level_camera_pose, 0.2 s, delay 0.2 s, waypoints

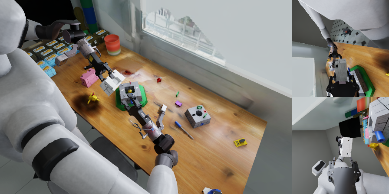R -82 551 422, -63 -39 67, -45 89 10, 62. L -176 516 523, 61 52 -60, -60 80 9, 47. Camera 735, 0 78 62, 100 0 0
R480638356437461567455589510062 L456629381561552440440580509047

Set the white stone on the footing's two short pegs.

R480638355437461567455589509062 L460630384552570450421562504003
